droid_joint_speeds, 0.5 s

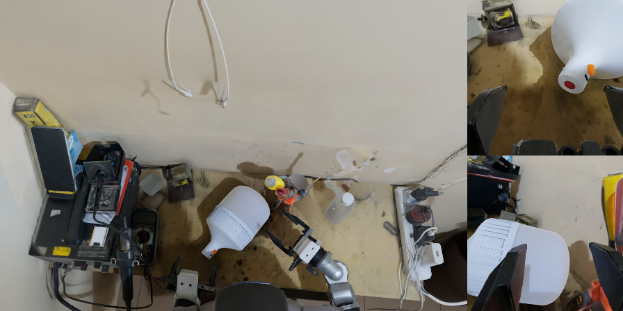R joints 14 -27 4 -25 14 -11 34, 231 -78 164, 67 74 0, 71 -65 27, 53. L joints 55 14 -13 -45 1 4 -5, 150 122 83, 89 -19 -41, -21 -98 -1, 81. Camera 10 32 1117, 39 -1 -92, -1 -100 0

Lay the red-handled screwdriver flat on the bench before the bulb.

[-0.17, 0.04, -0.11, 0.44, 0.10, -0.45, 0.19, 0.37, 0.03, 0.03, 0.06, -0.02, -0.05, -0.02, -0.03, 0.00]
